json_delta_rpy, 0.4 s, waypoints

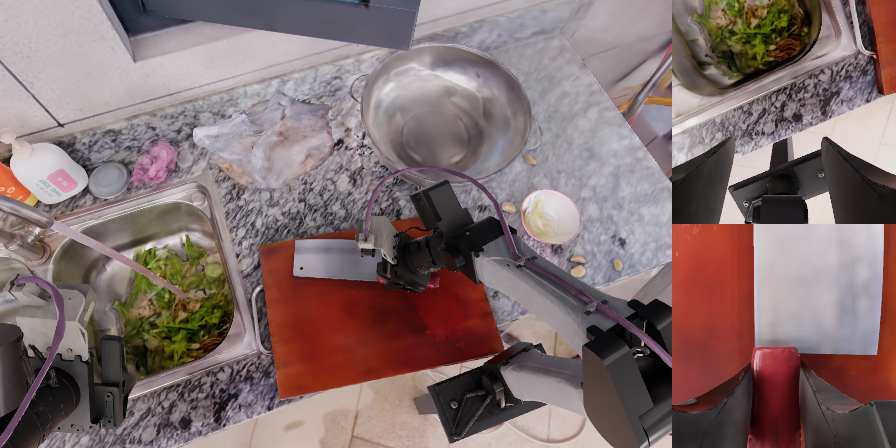R 238 -196 52, 23 61 -76, 89 -45 -10, 30. L 188 227 272, 53 -23 -82, -41 -91 -1, 64. Camera 46 -25 859, 37 -13 -92, -34 -94 0

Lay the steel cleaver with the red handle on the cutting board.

{"right": {"position": {"x": -4.4, "y": 7.0, "z": 2.3}, "rotation": {"roll": 1.3, "pitch": 0.0, "yaw": 2.1}, "grip": 0.00}, "left": {"position": {"x": 0.0, "y": 0.2, "z": 0.0}}}
